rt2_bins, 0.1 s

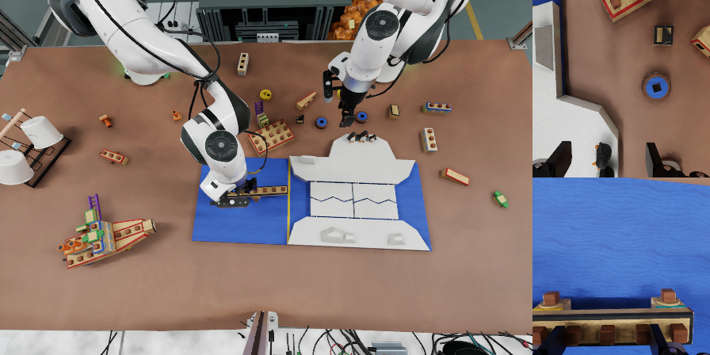R 581 -86 95, 0 -3 -100, 6 -100 3, 77. L 336 274 173, 0 0 -100, -100 3 0, 69. Camera 826 30 936, -33 -2 -94, 0 100 -2

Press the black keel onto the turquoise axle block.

0 128 128 121 128 128 126 148 128 128 128 128 128 128 54
